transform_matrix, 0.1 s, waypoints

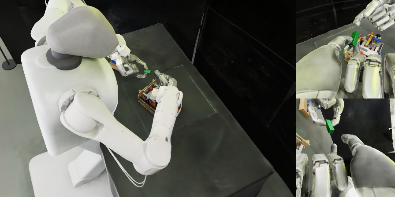R 426 33 197, -21 97 -7, -56 -6 83, 24, tips -48 -79 197, -45 -110 197, -27 -77 97, -8 -80 92, 11 -86 81. L 395 93 170, 71 -71 0, -49 -49 -73, 11, tips -43 83 192, -45 103 191, -27 78 98, -5 79 94, 13 85 84. Camera -59 -776 1223, 29 53 -80, 89 -46 1
right matrix: -0.803 -0.557 -0.212 0.426 -0.216 -0.060 0.975 0.033 -0.556 0.828 -0.072 0.197; gripper: 0.024; thumb: -0.048 -0.079 0.197; index: -0.045 -0.110 0.197; middle: -0.027 -0.077 0.097; ring: -0.008 -0.080 0.092; little: 0.011 -0.086 0.081
left matrix: -0.516 -0.485 0.706 0.395 -0.509 -0.489 -0.708 0.093 0.689 -0.725 0.005 0.170; gripper: 0.011; thumb: -0.043 0.083 0.192; index: -0.045 0.103 0.191; middle: -0.027 0.078 0.098; ring: -0.005 0.079 0.094; little: 0.013 0.085 0.084

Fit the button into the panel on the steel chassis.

right matrix: -0.767 -0.483 -0.423 0.422 -0.487 0.009 0.873 0.017 -0.418 0.876 -0.242 0.164; gripper: 0.027; index: -0.045 -0.109 0.196; ring: -0.008 -0.079 0.092
left matrix: -0.647 -0.364 0.670 0.370 -0.634 -0.232 -0.738 0.100 0.424 -0.902 -0.081 0.121; gripper: 0.000; thumb: -0.044 0.082 0.193; index: -0.046 0.104 0.192
